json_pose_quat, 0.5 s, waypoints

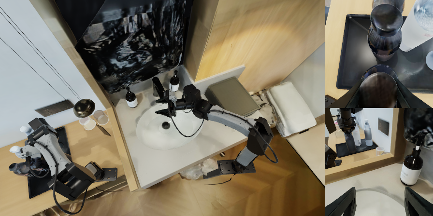R 279 44 176, 6 97 -22, 100 -6 -1, 60. L 90 612 73, -26 53 -81, 90 44 0, 35. Camera -102 46 889, 46 -3 -89, -6 -100 0
{"right": {"position": [0.279, 0.044, 0.176], "rotation": [0.429, -0.571, -0.534, -0.452], "gripper": 0.060}, "left": {"position": [0.090, 0.612, 0.073], "rotation": [0.262, -0.504, -0.807, -0.163], "gripper": 0.035}}

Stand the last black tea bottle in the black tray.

{"left": {"position": [0.086, 0.612, 0.081], "rotation": [0.272, -0.491, -0.809, -0.176], "gripper": 0.000}}
